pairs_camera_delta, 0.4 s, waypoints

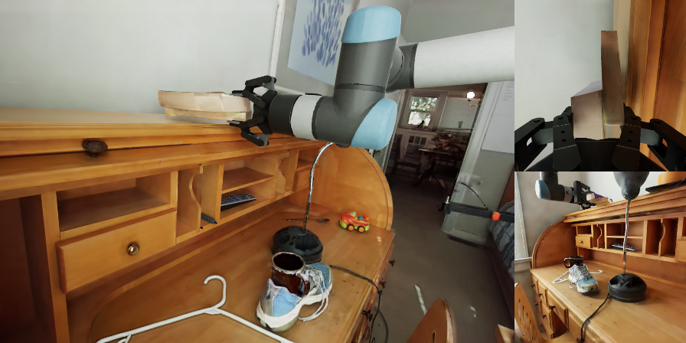R -45 -135 536, -80 -23 56, -10 96 25, 45. Camera 465, 11 -96 -25

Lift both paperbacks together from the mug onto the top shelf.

position x=-2 y=+5 z=+2 rotation rx=+0.0 ry=+0.0 rz=+0.1 grip=-40
